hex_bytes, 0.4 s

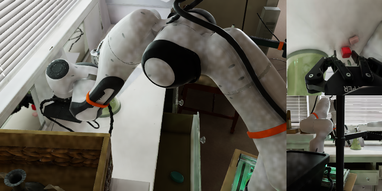R -285 743 852, -9 88 47, -98 -16 12, 50. Camera 766, 0 62 78, 100 0 0

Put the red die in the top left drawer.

8007FB8078008008007A8
